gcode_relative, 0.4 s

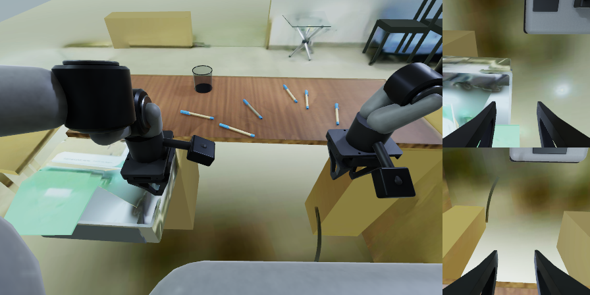R 337 -181 188, -1 -2 -100, -3 100 -2, 35. L 313 183 185, -2 0 -100, -100 -1 2, 39. Base. Camera 66 61 538, 70 1 -72, 1 -100 0

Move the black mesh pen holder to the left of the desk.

T1 G91 G1 X0.0 Y0.0 Z0.0 A0.0 B0.0 C0.0 S35.7
T2 G91 G1 X0.0 Y0.0 Z0.0 A0.0 B0.0 C0.0 S39.2
M100 (base) 19.3 -2.6 -0.1
